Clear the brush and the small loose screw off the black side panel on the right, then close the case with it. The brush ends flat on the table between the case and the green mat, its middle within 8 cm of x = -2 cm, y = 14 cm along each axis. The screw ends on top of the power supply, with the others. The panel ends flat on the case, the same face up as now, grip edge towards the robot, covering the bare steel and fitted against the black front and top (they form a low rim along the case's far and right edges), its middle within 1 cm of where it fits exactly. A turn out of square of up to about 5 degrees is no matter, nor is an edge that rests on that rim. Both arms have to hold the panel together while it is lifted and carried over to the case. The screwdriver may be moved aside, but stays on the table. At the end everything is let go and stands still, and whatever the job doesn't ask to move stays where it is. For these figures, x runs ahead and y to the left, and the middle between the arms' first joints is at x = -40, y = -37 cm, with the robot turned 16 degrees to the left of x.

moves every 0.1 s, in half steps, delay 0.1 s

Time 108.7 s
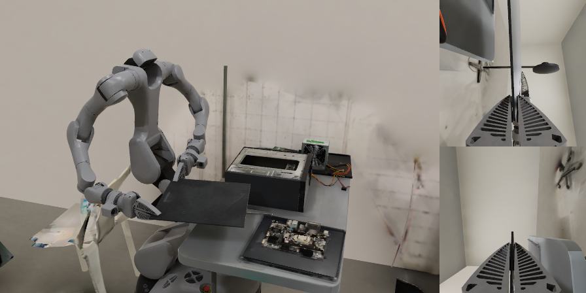C520 R444684566584500446500600500005e348642680 L452684636478514404497401486010e480634796

R512482521500488500500 L514484520492500503491
R511486517498490501500 L513490517
R511488517500490500500 L513492517496500501492
R512488521500486500500 L516488520494500500492
R513486523500484500500 L516488522
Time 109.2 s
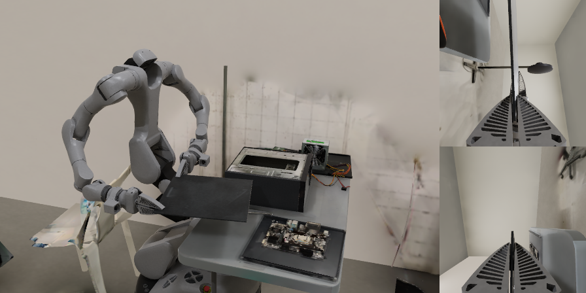C520 R448681572589500454500600500006e344640677 L455681641477509403498400491008e481631799

R513488523500484500500 L516490522496500501493
R511488524500486500500 L516488520494502502493
R511488524500484500500 L516490520
R513488525500482500500 L516490522
R513490525500482500500 L516490522496500501494
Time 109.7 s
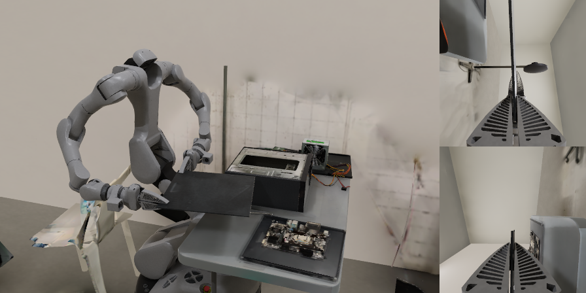C520 R451678578594500467500600500006e340639671 L458678646476505403499400495006e481628801

R513490525500482500500 L516490522
R509494518500486500500 L514494514
R509492518500486500500 L514494516
R508492523500484500500 L518492519498500501494
R510492526500482500500 L518490521496500500494
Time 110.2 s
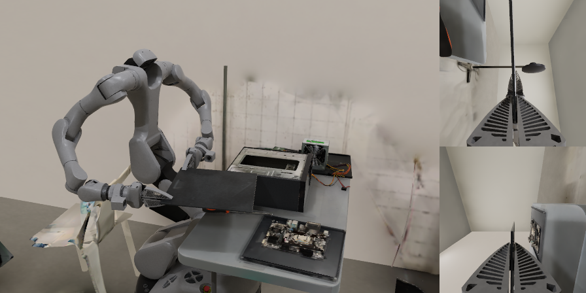C520 R454677584598500480500600501006e338638664 L460676651476503403500400497006e482625804

R510494526498480501500 L518492521
R510494526498480501500 L520492520
R510496528500480500500 L520492520497500499494
R510494528500480500500 L523492521
R510496526500480500500 L522492520
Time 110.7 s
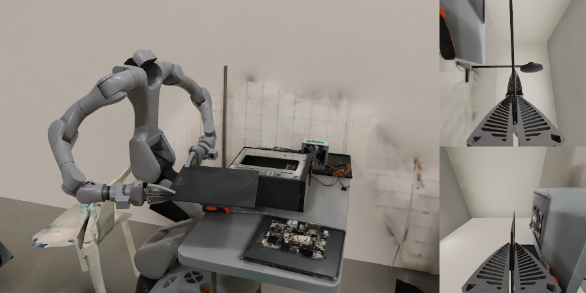C520 R456675591600500497500600500006e337637654 L463676656475502403500400498005e482622806

R510496526500480500500 L522492520498500501494
R510498528500480500500 L525492521
R512498527500480500500 L525490521
R512496526500482500500 L525490521497500499495
R510498528500482500500 L525490521
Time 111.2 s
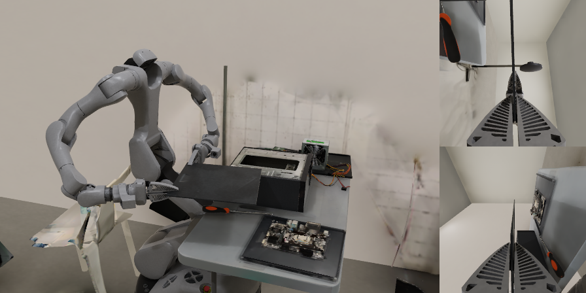C520 R459674598599500514500600500006e338637644 L467675662474501403500400499005e483618808

R510498528500482500500 L525492521
R510500528500480500500 L524494523
R510500528500480500500 L524494523497500499495
R507500519500488500500 L520494514
R507500519498490501500 L520492514
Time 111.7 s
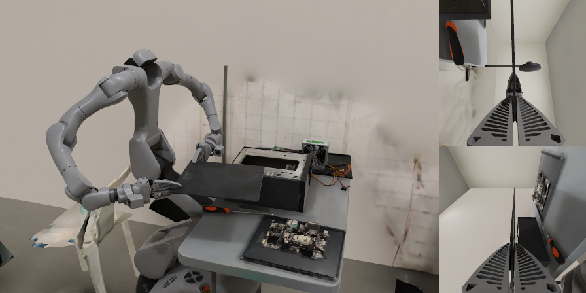C520 R461674605596500529500600500006e341636635 L470675667473501404500400499005e483615810

R509500524500486500500 L520494520499500498495
R510500528501484502500e508490465 L524494523
R510500528501484502500e508488465 L524494523497502499495
R510500526498484501500 L524494523
R506500515498492501500 L517494513
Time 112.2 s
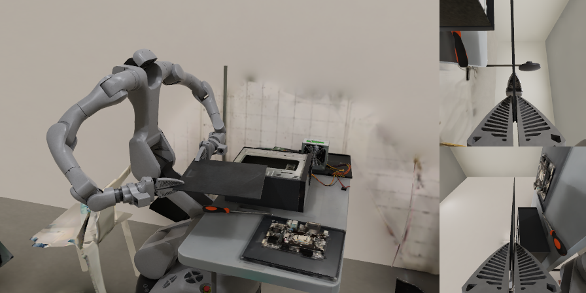C520 R463674612591500540500600500006e343635630 L474675673472500404501400499005e483613811

R507500514500496500490 L517492513
R509502520500496500495 L520492518
R513502525500494500495 L524492523
R513500525e500496494 L524494525499500498495
R513500525498494501495e499494492 L524494525
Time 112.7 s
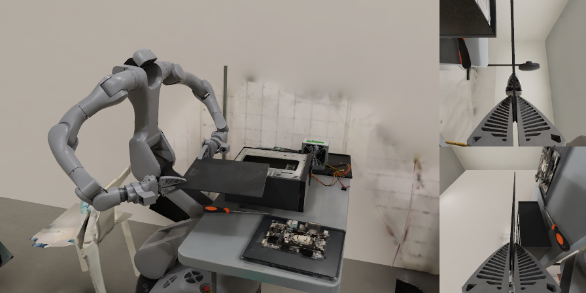C520 R465674617589500545500600500005e344635628 L477674677471500404501400499005e484611812

R508502521 L520494518
R509502518 L521494518497500499506
R514500520 L525494521
R515500522 L525494523
R515502522 L524492523
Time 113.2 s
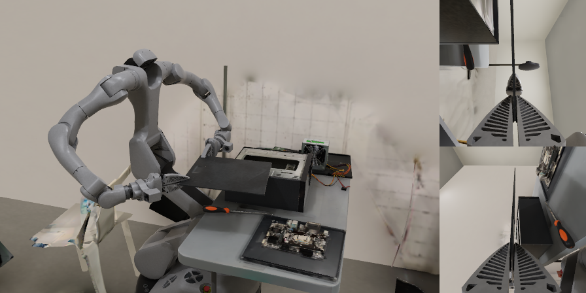C520 R468673623588500547500600500005e344635629 L481675683471500404501400500005e484609812

R513502523500504500495 L524492523
R511502517 L521492518
R509502518 L521492518500496500500
R512500521 L523492521
R513500523 L525490523497494499500e487496511
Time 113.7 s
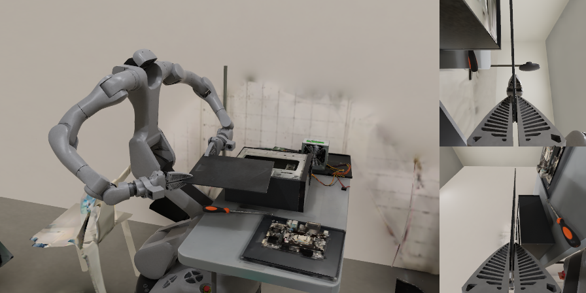C520 R471674629589500546500600499005e343636633 L485675689471501404500400499006e484607813

R513500523 L525492523497492499500e485498512
R513502525501502502495 L516500526499494503500
R511500517 L513498519
R511498517 L517494517498494501500
R512498521501502497495 L518496521499492498500
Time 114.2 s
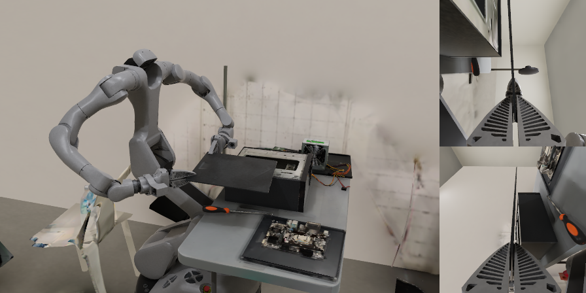C520 R474674635589501546499600500005e342638637 L489674694475501403500400499006e482606816

R515496522 L524494523497492499500
R514496520 L523490521498492501500
R515498522500502500495 L524492523498490501500
R513496517 L521492518497492499500
R512496515 L521492516497492499500
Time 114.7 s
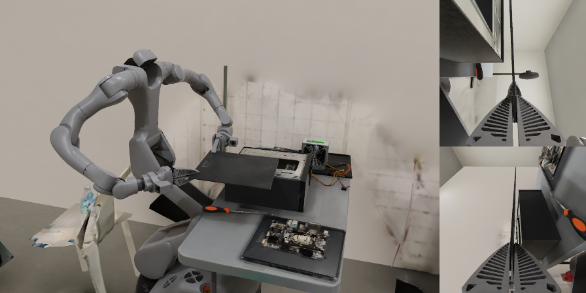C520 R477674641589500545500600500005e342639641 L493675700481501402500400499006e480603818

R513498519 L522492520498492501500
R514498520500504500495 L525492523498490501500
R515498522 L526492524497490499500
R513500523 L524492525497490499500
R510500516 L521494518498490501500e486498509
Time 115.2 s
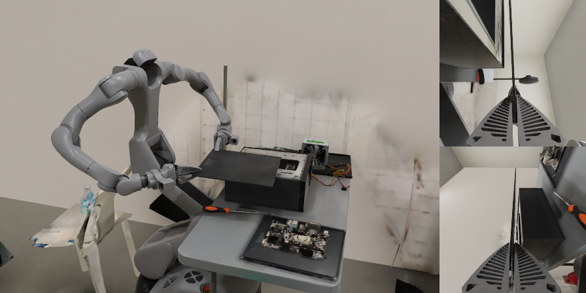C520 R480674646590500543500600500005e341640645 L497674705487501401500400499006e479601819

R510500516 L521494518498490501500e486500507
R511502519 L515502524499490503500
R516500520 L519500527498490501500
R518496519499504498495 L524494525498490501500
R516496520 L526494524498488501500
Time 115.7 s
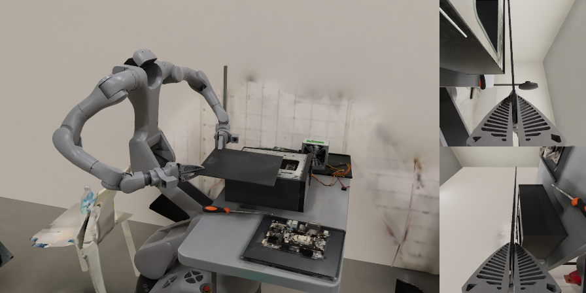C520 R483674652590500543499600500005e341640648 L502674710494501400500400499006e476599821

R511498513 L520494518497490499500
R511500513 L518494519499492498500
R514498516 L523492521498490501500
R517498517 L526492524498488501500
R516500520 L524494525497488499500
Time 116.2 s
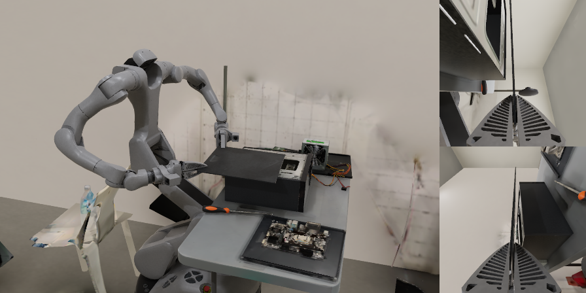C520 R486674657591500542500600500005e342641652 L505674716502501400501400499006e475597822

R516498520 L527492526497488499500
R514498514500502500495 L521494522499490498500
R514502514 L512504526499490503500
R514504516 L507514530500490506500
R516498515 L519500527499490503500
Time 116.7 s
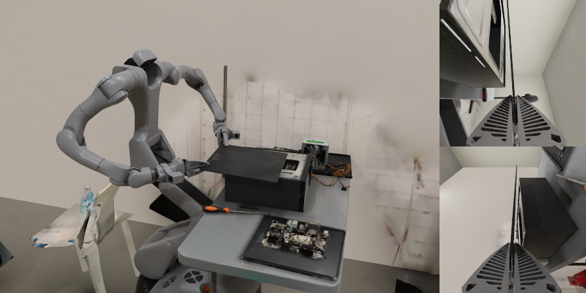C520 R488674663591500542499600501005e342642656 L510674721509500400499400500006e472597823

R517496517499504498495 L519498527498488501500
R517500517 L517502530501488502500
R513500512 L512504526501490502500
R513502512 L508510527500490504500
R516500513 L516502526498490501500
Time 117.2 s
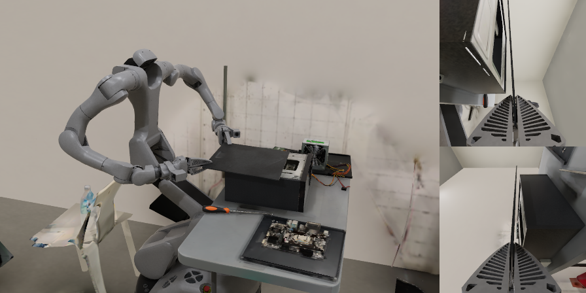C520 R491674669591500541500600501005e343643660 L514674726517501401500400499006e469596825

R518496515 L522496526497490499500
R519496516 L523496528498490501500
R519496516 L525496527500490500500
R515498512 L519498523500490500500
R513500512 L516500526498490501500
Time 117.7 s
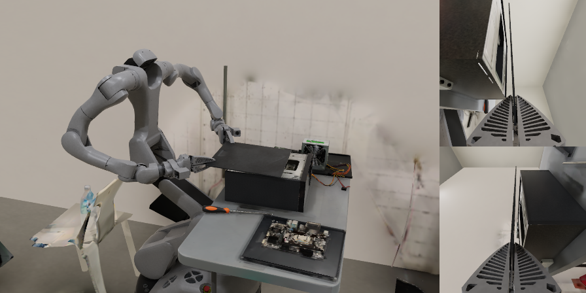C520 R495674674591500541500600501005e345644663 L518674732523501403500400499006e467596825

R516500515 L519500529498490501500
R518496515 L523494528499490498500
R517496513 L524494525499492498500e480506509
R516500513498504501495 L518500525498492501500e476510511
R514502510 L513504525498492501500
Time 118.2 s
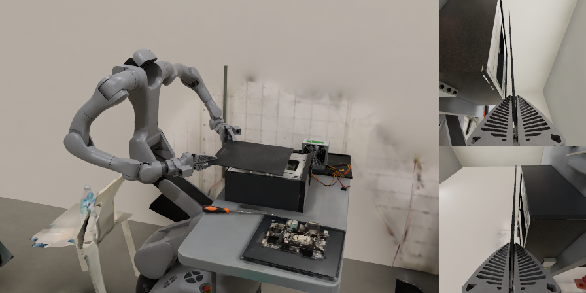C520 R498674680591500541500600501005e346645666 L522673737529500404500400500006e465596826

R512500504 L511500517500494500500
R510500503 L512496515499494498500
R511498502 L514494514499494498500e471514513
R512498504 L514492516e463518516
R510502505 L506502521497494503500
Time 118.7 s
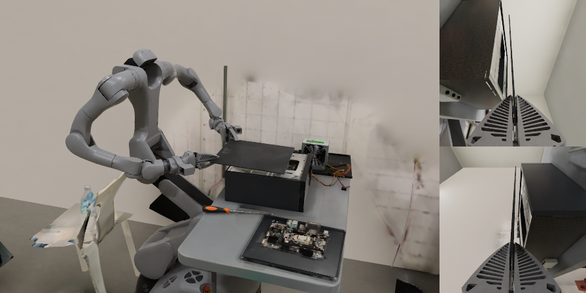C520 R500673683592500540500600501005e347645669 L525673741532501405499400499006e461597828

R511502500 L507500514
R510500498 L510496511
R510498498 L510494511499496498500e470518511
R509498497 L510494509e460522513
R508502499 L507498512498494501500
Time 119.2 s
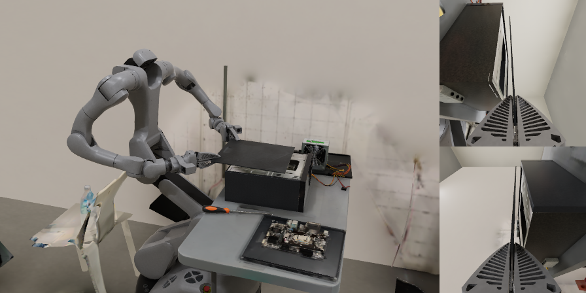C520 R501674685592500540500600500005e348645670 L526674743534501406500400499006e456600830

R508502497 L508498510
R508500497 L507496508e478520504
R508500497 L509496507e472524506
R507500495 L507496508
R509500495 L509494507
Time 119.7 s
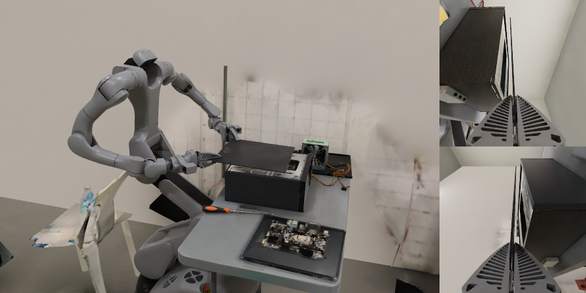C520 R502674686591500540499600500005e348645671 L526674745536501407501400499006e451604831

R509500497 L509494507499496498500
R507500495 L509494507e484514502
R507500495 L509494507e484516502
R507500495 L509494507
R507500495 L509494507
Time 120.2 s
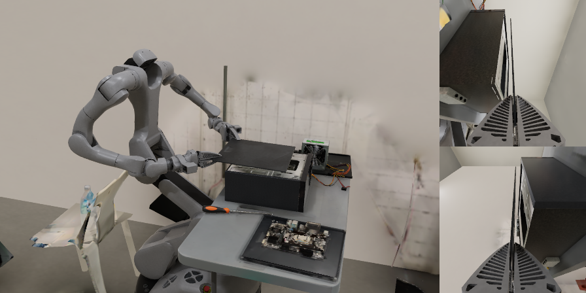C520 R502674688591500540500600500005e348645671 L527674746537501407501400499006e448606832

R507500495 L509494507
R509500497 L509494507497496499500
R507500495 L508494505e489510500
R506500493 L508494505
R504502492 L506494504
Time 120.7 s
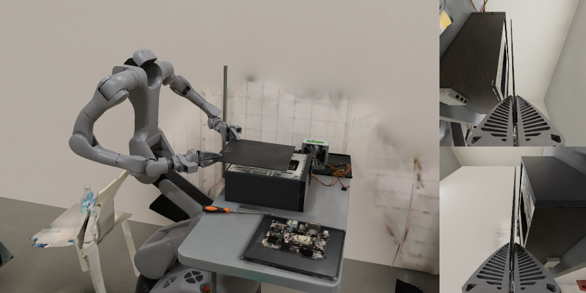C520 R503674688592500540500600500005e349646672 L527674747538501407501400500006e447607832

R504502492 L505494502
R504500492 L505494502
R504500492 L505494502
R504500492 L505494502
R504500492 L505494502
R504500492 L505494502
R504500492 L505494502
R504500492 L505494502
R504500492 L505494502
R504500492 L505494502
R504500492 L505494502
R504508492500502500507 L507502502
R503516490 L507508502
R504516492 L507506502
R505514492 L507504502
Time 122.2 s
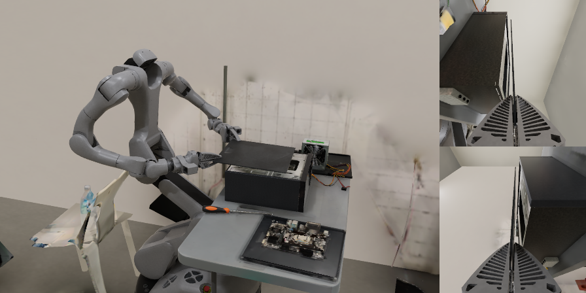C520 R503676688592500540499600500005e349646671 L527676747538501407502400500006e447608831

R505514490 L507506502
R503514490 L506506500
R504510492 L506502500499500496500
R504510492 L507502502
R504510492 L507502502
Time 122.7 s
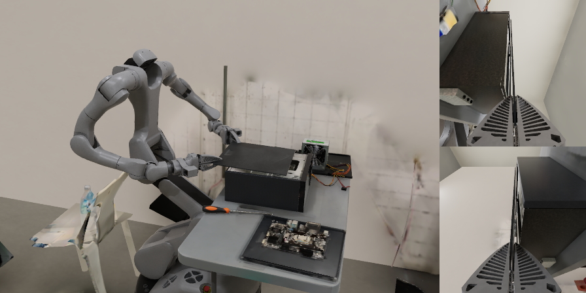C520 R503678688592500540500600501005e350647671 L527679747537501407501400500006e448611830

R504510492 L507502502e492516496
R504510492 L507500502e492516496
R504510492 L507500502
R502508493 L507500502
R502508493 L505498502
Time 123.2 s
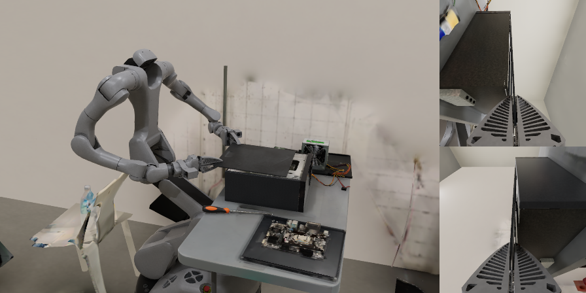C520 R503680688592500540500600501005e351647671 L528681746537501407501400500006e448614829

R502508493 L505498502
R502508493 L505498502
R502508493 L508498504
R502508495 L508498504
R504508494 L508500504
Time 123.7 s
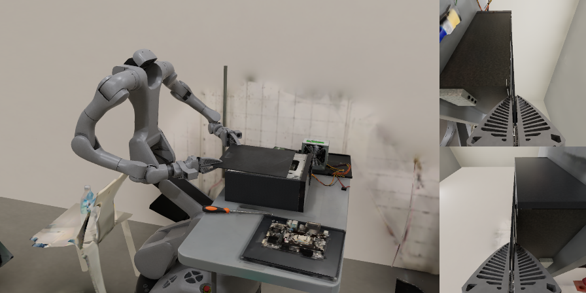C520 R503681688592500540500600501005e351647671 L528682746537500407501400500006e448615829

R504508492 L505498502e493512498
R502508493 L505498502e490512497
R502510493 L505500502
R502510493 L505502502
R502510493 L503502503
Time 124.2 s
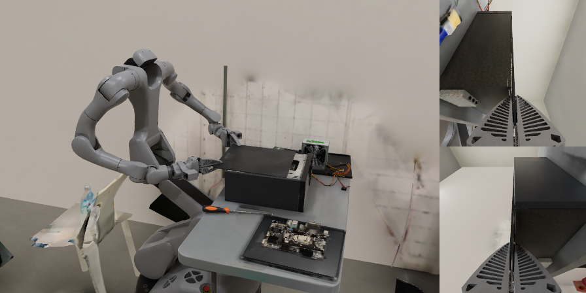C520 R503682688592500540500600501005e352648671 L528683746537500407500400500006e447616828

R502510493 L503502503
R502508493498502501517 L503500503500500500531
R502506493498502501517 L505498502500500500531
R501506497498500501511 L503496501499500498518
R499506498
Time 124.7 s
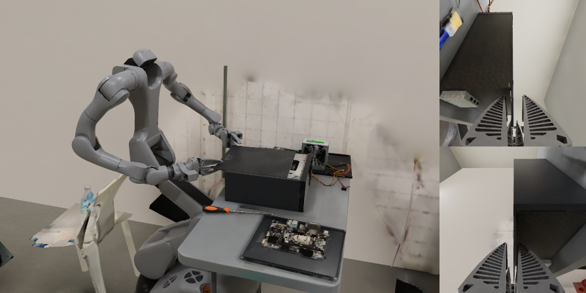C520 R503683687592499539500600501021e352648670 L529683747538500407500400500034e448617828

R499506498
R500506500
R500506500
hold
hold
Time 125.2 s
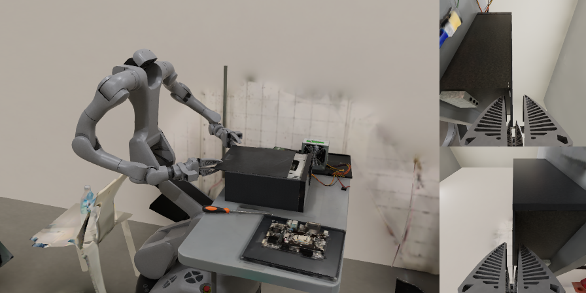C520 R503683687592500539500600500022e352648670 L529683747538500407500400500035e447617828

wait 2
R494500500 L491500503
R488500502 L479502506
R482500504 L472502506
R481498507 L470502507
R481498507 L472502506
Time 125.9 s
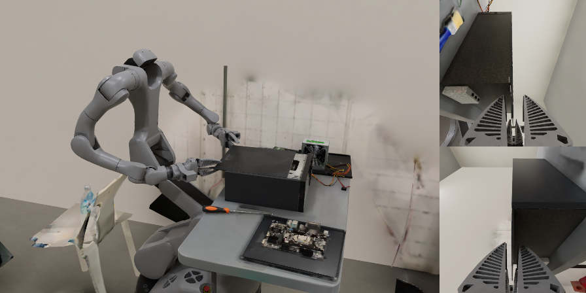C520 R501684687592500539500600500022e350647671 L525683748538500407500400500035e445616829

R483498506 L472502506
R481500507 L472500506
R481498507 L470500507
R481498507 L470502507
R481498507 L470502507
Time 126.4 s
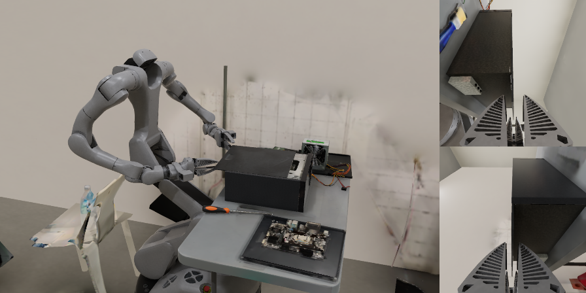C520 R497684688592500539500600500022e347645671 L519684750538500407500400500035e441614831

R481498507 L472500506e472500504
R481498507 L472500506e472502504
R489498504502500499495 L481500501499500503495
R495498504502500499495 L490500497499500503495
R497500503500500500492 L497498497500500500492
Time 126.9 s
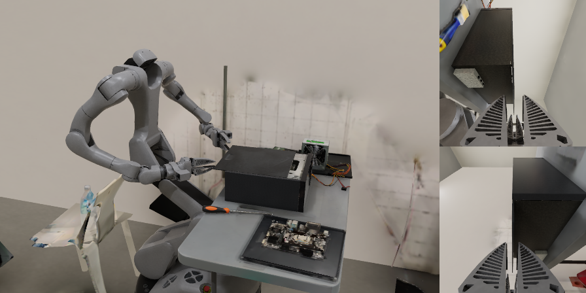C520 R494684689592500539500600500018e345643672 L514684752538500407500400500032e437614832

R499500503500500500493 L499498498500500500492
R497498503502500499494 L499498498500500500492
R497498503502500499495 L499498498500500500492
R499500503500500500495 L500498500500500500492
L502498499500500500492
